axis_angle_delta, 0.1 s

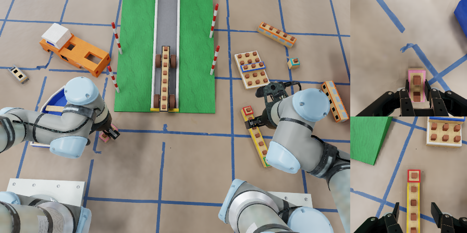R 342 -321 71, 24 8 -97, 32 -95 0, 62. L 295 197 14, 0 0 -100, 61 79 0, 31. Camera -4 -44 900, 39 1 -92, 5 -100 1

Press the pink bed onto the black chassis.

right position: 0.0 0.0 0.0; gripper: 6.2
left position: 0.0 0.0 0.3; gripper: 0.0
